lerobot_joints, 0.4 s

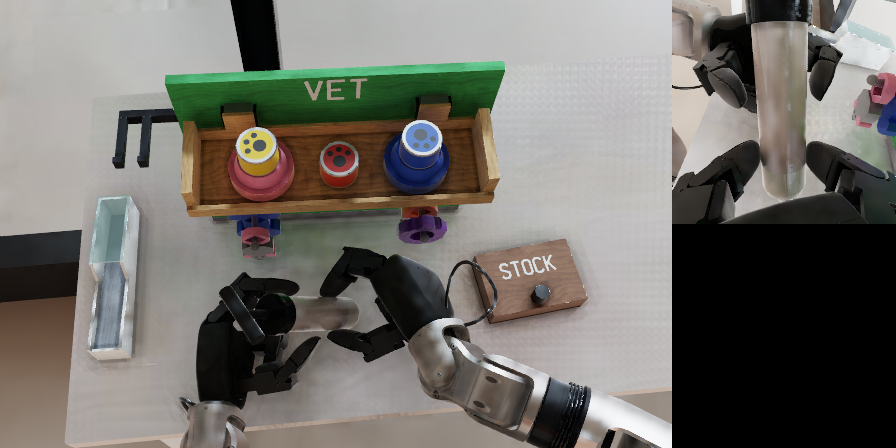R joints -30 -25 57 -2 14 33 -34, 287 35 71, 3 82 -58, 98 9 18, 34, tips -12 62 129, -13 104 126, -47 42 59. L joints 3 8 -9 17 -22 -19 -7, 277 72 106, 27 -92 29, 96 29 4, 48, tips 10 55 126, 10 112 133, 45 42 55. Camera 51 56 776, 43 -4 -90, -10 -100 0
{"right_j1.pos": -29.9, "right_j2.pos": -25.4, "right_j3.pos": 56.9, "right_j4.pos": -2.0, "right_j5.pos": 14.1, "right_j6.pos": 32.6, "right_j7.pos": -33.5, "right_grip.pos": 35, "right_thumb_x.pos": -12.2, "right_thumb_y.pos": 62.2, "right_thumb_z.pos": 128.7, "right_index_x.pos": -13.3, "right_index_y.pos": 103.9, "right_index_z.pos": 126.4, "right_middle_x.pos": -47.5, "right_middle_y.pos": 42.1, "right_middle_z.pos": 59.1, "left_j1.pos": 2.7, "left_j2.pos": 8.1, "left_j3.pos": -9.4, "left_j4.pos": 16.8, "left_j5.pos": -22.3, "left_j6.pos": -19.3, "left_j7.pos": -6.7, "left_grip.pos": 50, "left_thumb_x.pos": 9.7, "left_thumb_y.pos": 55.3, "left_thumb_z.pos": 125.9, "left_index_x.pos": 10.3, "left_index_y.pos": 111.9, "left_index_z.pos": 133.3, "left_middle_x.pos": 45.1, "left_middle_y.pos": 41.8, "left_middle_z.pos": 55.5}

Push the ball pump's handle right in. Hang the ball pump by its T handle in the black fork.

{"right_j1.pos": -30.0, "right_j2.pos": -25.1, "right_j3.pos": 56.9, "right_j4.pos": -2.0, "right_j5.pos": 14.3, "right_j6.pos": 32.7, "right_j7.pos": -33.5, "right_grip.pos": 15, "right_thumb_x.pos": -12.2, "right_thumb_y.pos": 62.2, "right_thumb_z.pos": 128.6, "right_index_x.pos": -13.4, "right_index_y.pos": 104.1, "right_index_z.pos": 126.5, "right_middle_x.pos": -47.5, "right_middle_y.pos": 42.1, "right_middle_z.pos": 59.1, "left_j1.pos": 2.8, "left_j2.pos": 8.0, "left_j3.pos": -9.5, "left_j4.pos": 16.8, "left_j5.pos": -22.1, "left_j6.pos": -19.3, "left_j7.pos": -6.9, "left_grip.pos": 15, "left_thumb_x.pos": 7.4, "left_thumb_y.pos": 63.7, "left_thumb_z.pos": 124.8, "left_index_x.pos": 8.5, "left_index_y.pos": 104.0, "left_index_z.pos": 131.8, "left_middle_x.pos": 45.1, "left_middle_y.pos": 41.8, "left_middle_z.pos": 55.5}
